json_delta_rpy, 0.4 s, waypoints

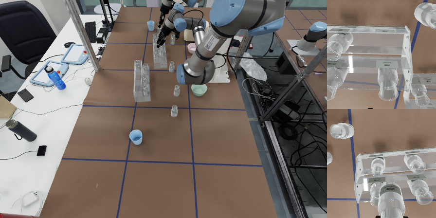R 444 -281 257, 34 -1 -94, 2 100 0, 36. L 451 -83 205, 50 4 -87, -8 100 0, 52. Camera 367 1110 1000, 2 -58 -82, -100 -3 -1

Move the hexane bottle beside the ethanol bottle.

{"right": {"grip": 0.00}, "left": {"position": {"x": 16.7, "y": 2.5, "z": -52.4}, "rotation": {"roll": -0.1, "pitch": 0.0, "yaw": 0.0}, "grip": 0.60}}
